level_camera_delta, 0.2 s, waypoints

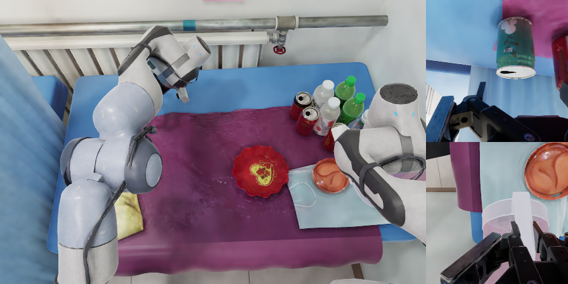R 414 915 361, 16 98 -11, -8 12 99, 20. L -296 1014 655, -74 64 -22, 31 4 -95, 88. Camera 1142, -2 89 45, 100 2 0

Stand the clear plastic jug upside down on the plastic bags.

R515536504506513460481 L503517501496503498500
